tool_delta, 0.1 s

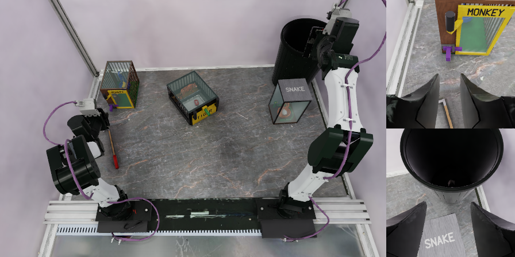R 421 602 672, 21 38 90, 97 0 -22, 59. L -430 831 563, -4 22 97, 100 -1 4, 26. Camera 949, -4 86 50, 100 4 0

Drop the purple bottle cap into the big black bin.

R499499502501500499501 L500500500500500500500
